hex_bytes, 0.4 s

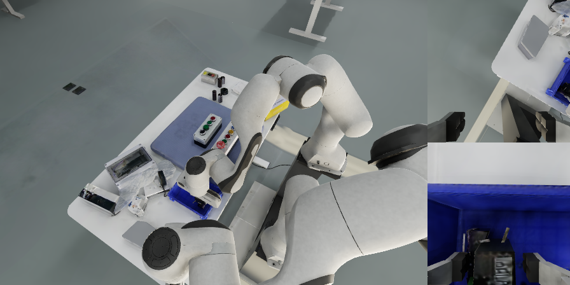R -66 959 385, -1 100 0, -86 -1 51, 57. L -93 712 80, 0 100 0, 1 0 100, 76. Camera 995, 0 82 58, 100 0 0

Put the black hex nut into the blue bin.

77D8164017FA7FF7F2471800800800800800800002
